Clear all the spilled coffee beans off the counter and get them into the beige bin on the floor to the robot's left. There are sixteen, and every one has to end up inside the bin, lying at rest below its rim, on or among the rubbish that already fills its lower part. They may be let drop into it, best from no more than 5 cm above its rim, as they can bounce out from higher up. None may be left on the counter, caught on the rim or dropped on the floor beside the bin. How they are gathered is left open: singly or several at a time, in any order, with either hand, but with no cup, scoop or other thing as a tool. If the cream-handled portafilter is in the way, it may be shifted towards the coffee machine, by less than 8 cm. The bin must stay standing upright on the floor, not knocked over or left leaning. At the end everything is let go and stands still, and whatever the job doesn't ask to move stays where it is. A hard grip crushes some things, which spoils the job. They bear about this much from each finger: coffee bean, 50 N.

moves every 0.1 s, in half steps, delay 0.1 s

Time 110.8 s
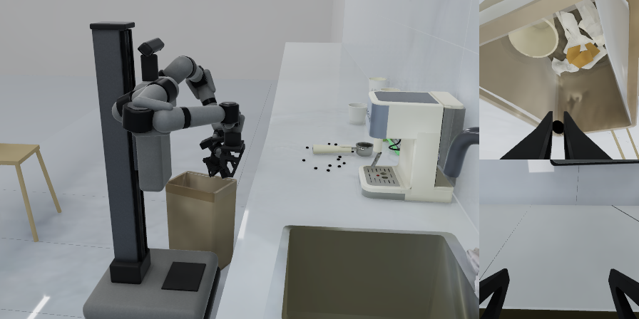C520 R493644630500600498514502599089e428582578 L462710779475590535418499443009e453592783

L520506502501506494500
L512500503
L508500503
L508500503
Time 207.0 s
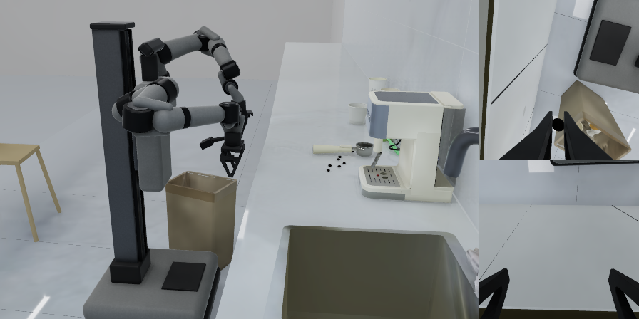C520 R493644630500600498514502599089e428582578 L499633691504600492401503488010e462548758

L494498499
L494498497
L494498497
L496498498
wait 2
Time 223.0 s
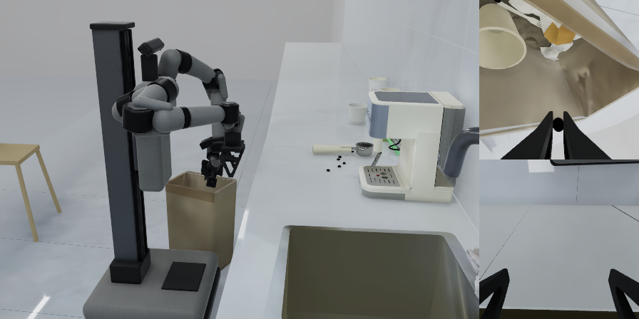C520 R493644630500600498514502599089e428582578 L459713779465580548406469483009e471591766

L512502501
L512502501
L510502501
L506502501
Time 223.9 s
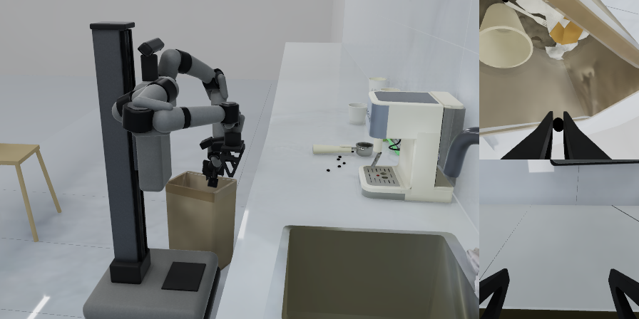C520 R493644630500600498514502599089e428582578 L461713779467581548406471484009e471589766

L500420500500500500516
L530398483491490491512
L555402472484478482500e434404543
L570406458477474476500e420416547
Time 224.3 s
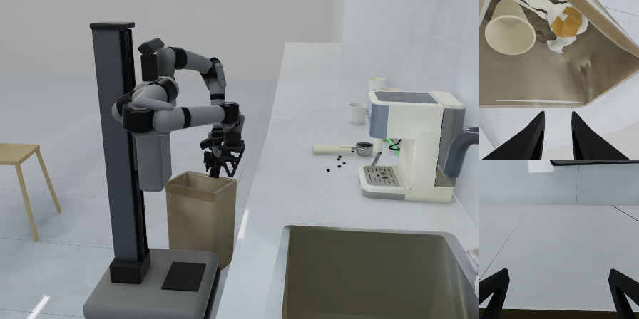C520 R493644630500600498514502599089e428582578 L465700776469584544405474483023e466577768

L562410459478474478500
L555410466478474480500
L559410454476474480500
L567408451476476478500
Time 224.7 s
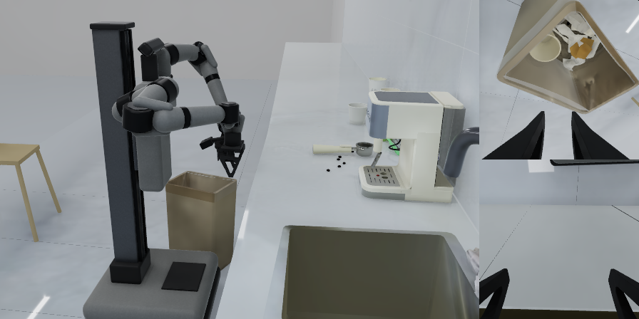C520 R493644630500600498514502599089e428582578 L479682768478594526406486470023e453563775

L563410451474476479500e437468517
L559412452474476481500e443476516
L557414454474474481500
L556416454476474482500
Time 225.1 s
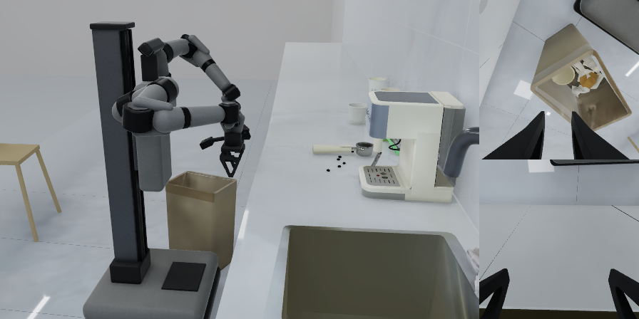C520 R493644630500600498514502599089e428582578 L495664758492599506410495457023e442556777

L557412454476476480500
L561412453478478478500
L562414455476476478500
L562414455476476480500
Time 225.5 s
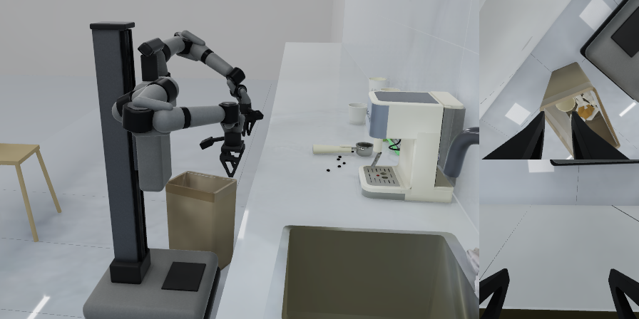C520 R493644630500600498514502599089e428582578 L508647748507599488418499443023e437553778

L562414459478476480500
L565414463478476480500
L564414459476476480500
L536450476487486487500
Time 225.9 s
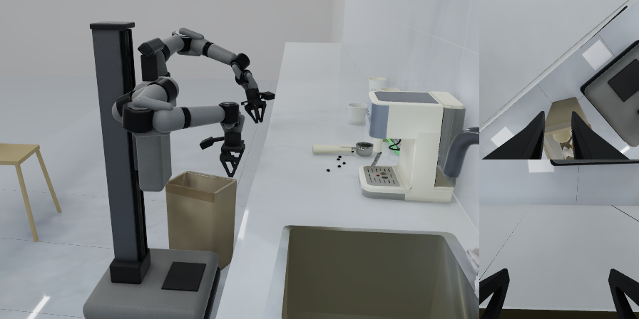C520 R493644630500600498514502599089e428582578 L521630739525594475428500430023e437551777

L509486489496496496500
L494506497
L494506499
L494506499
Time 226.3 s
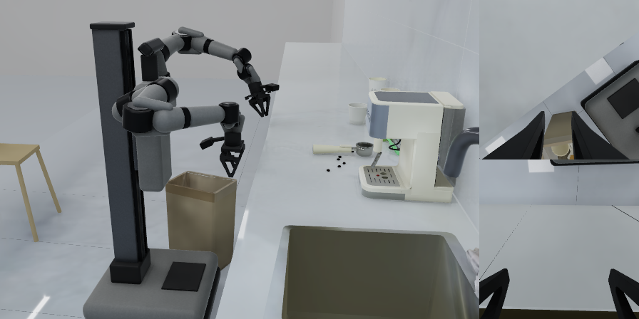C520 R493644630500600498514502599089e428582578 L525624737531591473431501427023e437551777

L494506499
L496502498
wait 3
L506500497500502500500e506500499
L525496489504506496500e522502496
L554490478507512491500e545506489
L585484463510516485500e569512483
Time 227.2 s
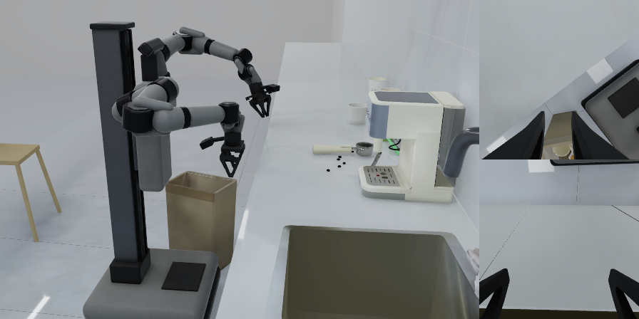C520 R493644630500600498514502599089e428582578 L528624736531591473430503429023e440551776

L605482443510520481500e586520475
L616484419508522479500e599530467
L626484396503524476500e608542458
L628484374499524474500e611556448
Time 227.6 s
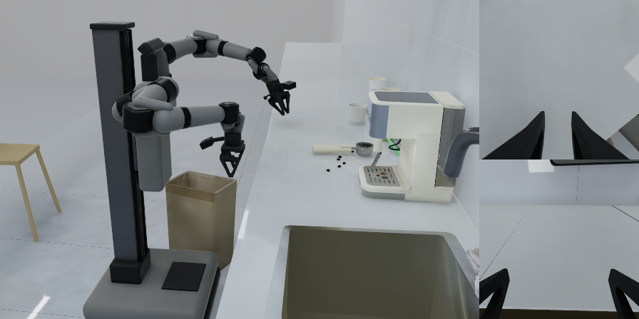C520 R493644630500600498514502599089e428582578 L550618725542587475423519439023e456555771

L624486360491520475500e610570440
L616488355486516477500e605582431
L606496358480510482500e595590424
L593506368474506487500e580596419
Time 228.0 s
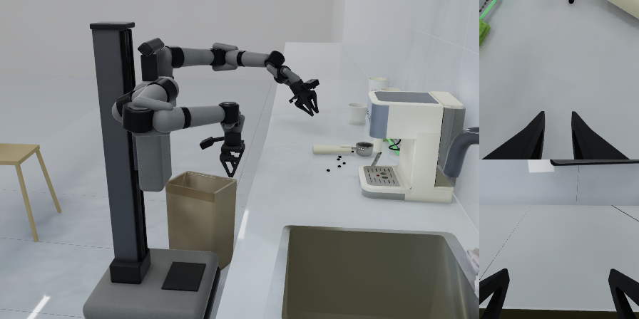C520 R493644630500600498514502599089e428582578 L575612700555576465422532446023e476568759

L578520381469500493500e566598417
L566536401468494499500e552596416
L556550418468490505500e537592416
L543564431471490509500e526584419
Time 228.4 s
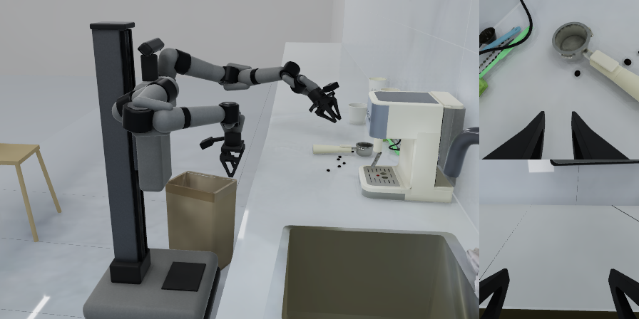C520 R493644630500600498514502599089e428582578 L592614679560564453425525439023e489586744

L528572443473490515500e514574426
L517576452478490516500e507562435
L508570461482490516500e502548445
L501558470485492514500e500534462
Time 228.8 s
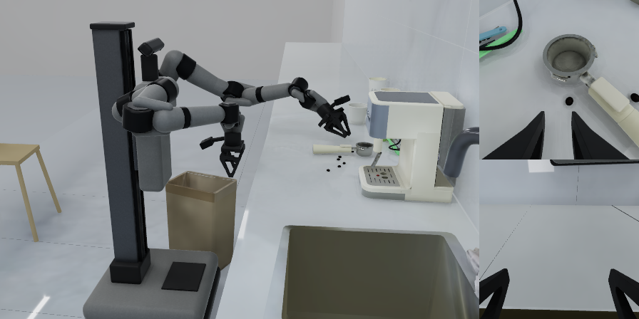C520 R493644630500600498514502599089e428582578 L598626670559560447429508430023e492599730

L498538484491496509500e498520478
L500516496e499510492
L502504504
L502500504
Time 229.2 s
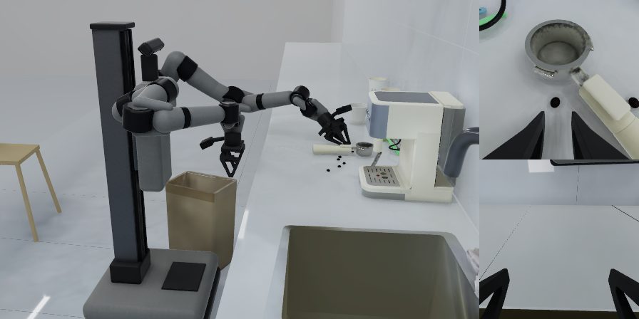C520 R493644630500600498514502599089e428582578 L598632666557561445431501428023e492603726

hold
hold
hold
hold
L506514497
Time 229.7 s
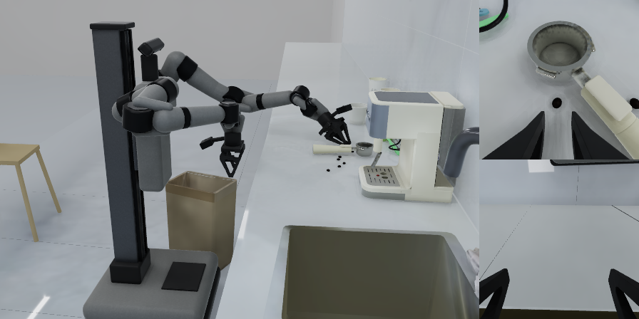C520 R493644630500600498514502599089e428582578 L598632667558560445431501428023e492603726

L509524493
L513518487
L514502480
L512504481
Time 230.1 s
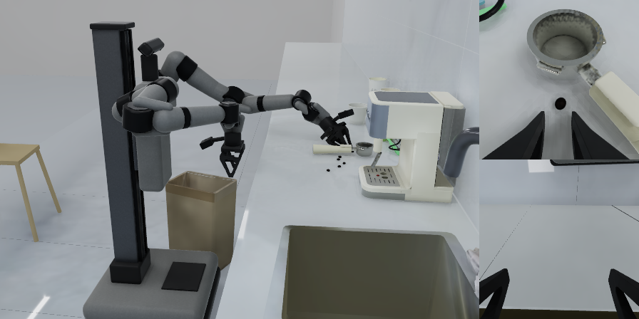C520 R493644630500600498514502599089e428582578 L600636666558561445431500427023e492602722

L512496483
L508496485
L505496487
L503500492
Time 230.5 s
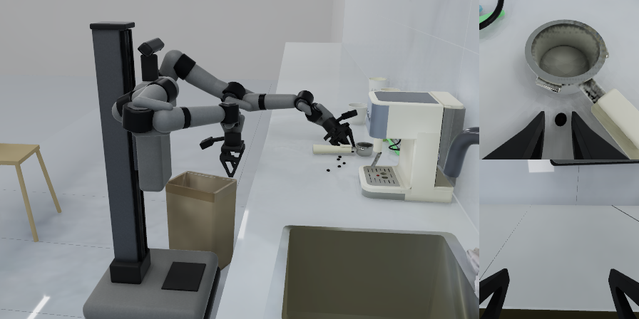C520 R493644630500600498514502599089e428582578 L603636664558561445431500427023e493597717

L502502496
L500506498
L498508500
L500508500500500500483
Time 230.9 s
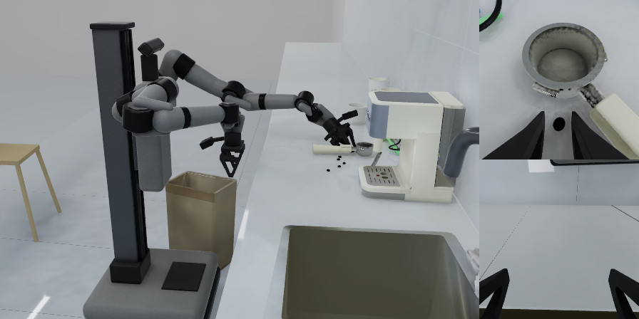C520 R493644630500600498514502599089e428582578 L603636663558560445431500428023e493595715

L500508500500500500483
L498508500500500500491
L498508500
L498508500
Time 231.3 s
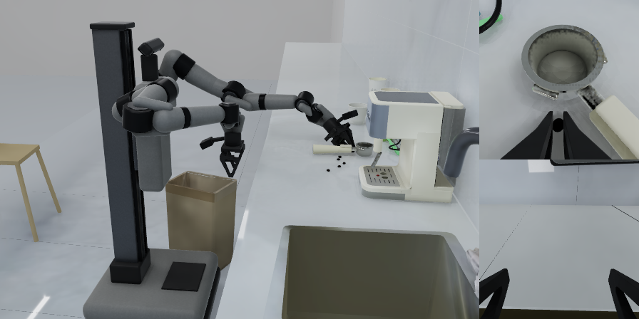C520 R493644630500600498514502599089e428582578 L603636662558560445431501428009e493596715

L498506502
L486492518
L471476529
L471436545
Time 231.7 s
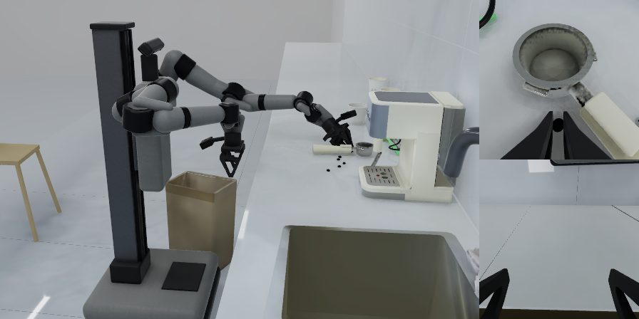C520 R493644630500600498514502599089e428582578 L600636662557560444430499429009e493598719

L479396552
L489420527
L500450504501500494500
L501480494
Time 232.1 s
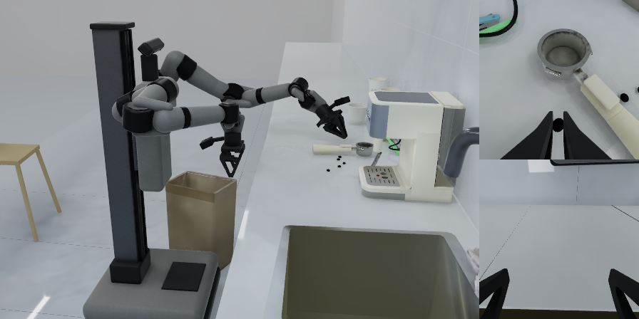C520 R493644630500600498514502599089e428582578 L596625670557561445431500428009e492600730

L500488496
L500488496
L502490496
L500490496
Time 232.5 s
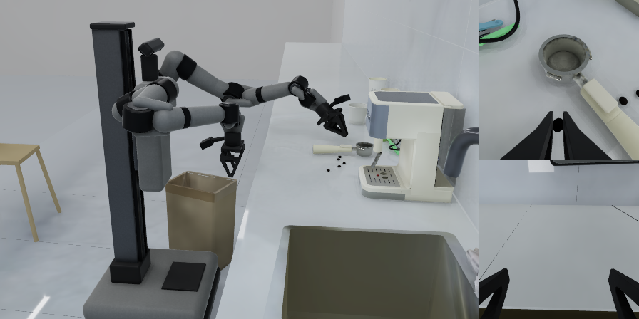C520 R493644630500600498514502599089e428582578 L597624670558561446431501427009e492600730

L500492496
L500496500
L500496500
hold
hold
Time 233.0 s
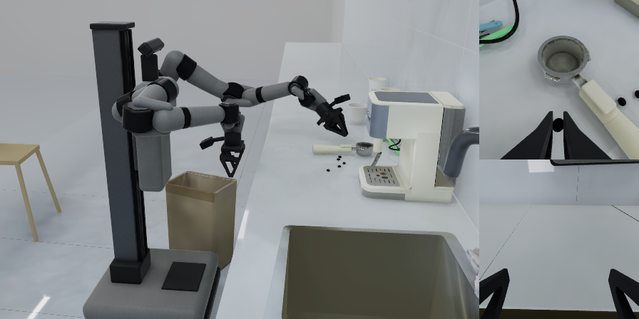C520 R493644630500600498514502599089e428582578 L596623669558561446431501427009e492599730

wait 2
L496492500502502500500e500494504
L486476501510508497500e500482516
L467460508521516494500e498466536
L445440514531524491500e492446555
